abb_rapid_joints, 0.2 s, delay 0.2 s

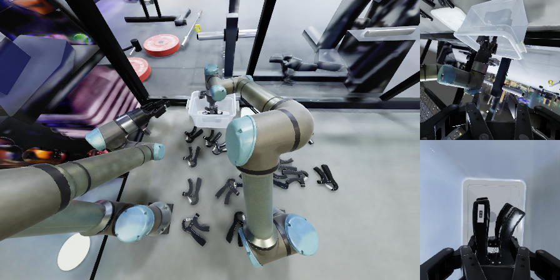R joints 107 -48 67 -110 -90 108, 684 35 95, 0 0 -100, 100 -1 0, 58. L joints 86 -84 138 -225 -124 -13, 504 258 349, 78 -61 -13, 55 78 -32, 53. Camera 78 5 763, 48 5 -88, 5 -100 -3
T_ROB_R: MoveAbsJ [106.6,-47.8,67.4,-109.6,-90.4,108.0], vmax, fine, tool0;
T_ROB_R: g_MoveTo 58.4;
T_ROB_L: MoveAbsJ [86.1,-84.4,138.2,-225.3,-124.2,-12.9], vmax, fine, tool0;
T_ROB_L: g_MoveTo 52.7;

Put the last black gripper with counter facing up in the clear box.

T_ROB_R: MoveAbsJ [106.7,-46.8,68.9,-112.1,-90.4,108.1], vmax, fine, tool0;
T_ROB_R: g_MoveTo 72.7;
T_ROB_L: g_MoveTo 52.3;
